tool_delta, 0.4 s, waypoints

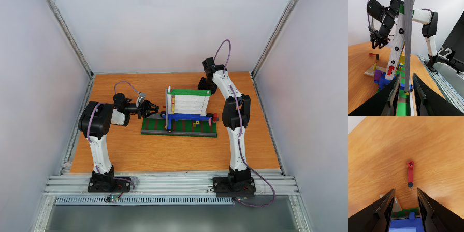R 187 852 693, -6 96 27, 90 17 -39, 42. L -94 790 522, 100 -1 -6, -6 -31 -95, 24. Camera 944, 0 85 52, 100 0 0

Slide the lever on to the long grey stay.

R482511518495492501500 L500500500499500501499
